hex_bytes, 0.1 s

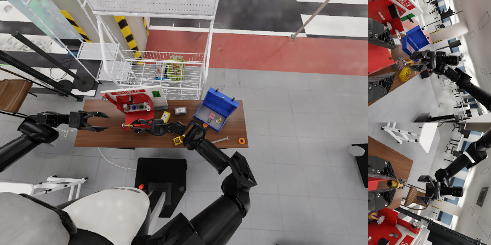R -273 603 141, -99 14 6, 2 -32 95, 16. L -402 586 155, 99 16 -7, -11 28 -95, 47. Camera 854, 0 97 26, 100 0 0

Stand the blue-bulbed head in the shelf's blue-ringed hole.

80E8198217DB82980EFFF7F38097EB8037F5800857
